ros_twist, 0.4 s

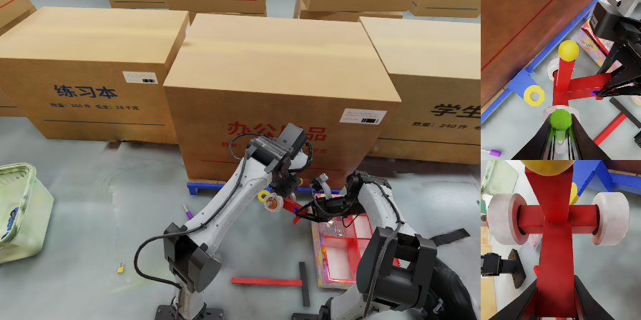R 293 -126 166, 9 82 -56, 53 -52 -67, 28. L 324 -54 266, 29 -28 -92, -71 -71 -1, 15. Camera -57 55 863, 62 2 -79, 5 -100 1

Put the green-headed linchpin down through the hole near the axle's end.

right_twist: {linear: {x: 0.000, y: 0.000, z: 0.000}, angular: {x: 0.00, y: 0.00, z: 0.00}}
right_gripper: {position: 0.000}
left_twist: {linear: {x: -0.008, y: 0.005, z: -0.018}, angular: {x: -0.05, y: -0.05, z: -0.02}}
left_gripper: {position: 0.000}
